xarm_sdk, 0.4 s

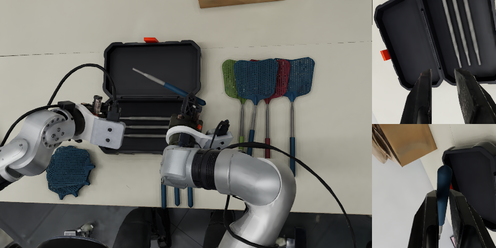R 360 -82 162, 88 -5 -47, -42 36 -83, 12. L 327 79 178, 33 -30 -89, -85 32 -42, 23. Camera 145 -201 864, 22 17 -96, 2 -98 -17
right.set_servo_cartesian([359.7, -81.6, 161.8, -119.3, 17.6, -102.6])
right.set_gripper_position(122)
left.set_servo_cartesian([327.4, 79.3, 178.2, -154.8, -8.6, -114.5])
left.set_gripper_position(236)

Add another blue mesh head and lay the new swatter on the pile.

right.set_servo_cartesian([366.9, -76.5, 155.3, -117.4, 26.9, -102.9])
right.set_gripper_position(0)
left.set_servo_cartesian([296.0, 120.7, 150.7, -164.7, -0.7, -105.7])
left.set_gripper_position(248)
